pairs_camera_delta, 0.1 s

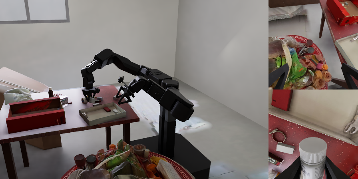R -343 78 1836, 2 95 30, -60 25 -76, 40. L -93 60 1429, -78 63 6, -19 -33 92, 99. Base. Camera 803, 0 -94 -34

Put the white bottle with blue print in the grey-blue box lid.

R: position x=+23 y=+2 z=-15 rotation rx=+1.6 ry=+3.4 rz=+2.1 grip=-40 | L: position x=+0 y=+0 z=+0 rotation rx=-0.1 ry=+0.0 rz=+0.0
